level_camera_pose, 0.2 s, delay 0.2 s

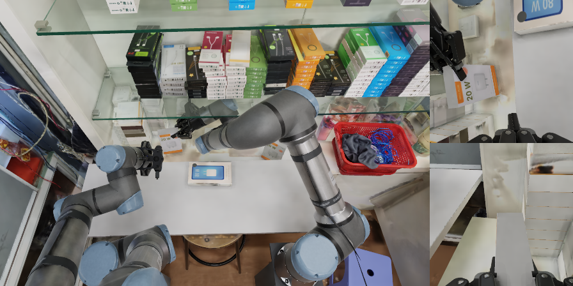R -203 962 678, -85 50 -15, -17 1 98, 32. L -252 864 488, 13 87 48, -2 49 -87, 0. Camera 1127, -1 84 54, 100 1 0
R449740420415550485483501598032 L437716372513587548498549413000

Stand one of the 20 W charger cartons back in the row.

R477741419413550495495501600000
